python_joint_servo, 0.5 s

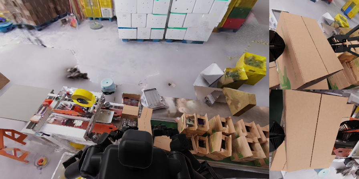R joints 15 -48 8 -148 30 30 65, 340 -142 416, 40 50 -77, 86 9 50, 0. L joints 9 44 -34 -146 -32 32 -39, 326 8 408, 49 -69 -54, -79 -8 -61, 0. Camera -78 -1 1472, 63 4 -78, 8 -100 1
right.servo_j([0.264, -0.845, 0.146, -2.581, 0.532, 0.519, 1.136])
right.gripper.move(0.000)
left.servo_j([0.153, 0.762, -0.592, -2.547, -0.559, 0.560, -0.674])
left.gripper.move(0.000)

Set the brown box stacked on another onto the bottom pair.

right.servo_j([0.645, -0.788, -0.356, -2.564, 0.409, 0.356, 1.094])
left.servo_j([-0.246, 0.412, -0.971, -2.316, -0.788, 0.690, -0.904])
